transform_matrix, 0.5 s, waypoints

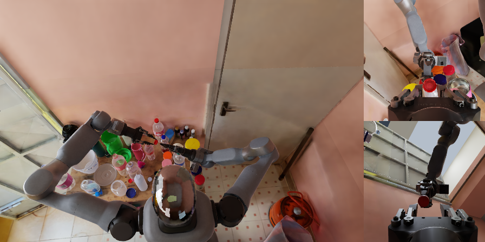R 386 54 388, 17 84 52, -51 -38 77, 45. L 399 100 406, -14 -79 -60, -85 41 -34, 28. Camera -157 -23 1407, 56 -3 -83, -9 -100 -2
right matrix: -0.845 -0.507 0.168 0.386 0.395 -0.380 0.836 0.054 -0.360 0.773 0.522 0.388; gripper: 0.045
left matrix: -0.515 -0.846 -0.138 0.399 -0.458 0.408 -0.790 0.100 0.724 -0.344 -0.598 0.406; gripper: 0.028

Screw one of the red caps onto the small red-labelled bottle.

right matrix: -0.844 -0.508 0.172 0.387 0.398 -0.379 0.835 0.060 -0.359 0.774 0.522 0.392
left matrix: -0.515 -0.846 -0.141 0.397 -0.421 0.393 -0.817 0.100 0.747 -0.361 -0.559 0.418; gripper: 0.012
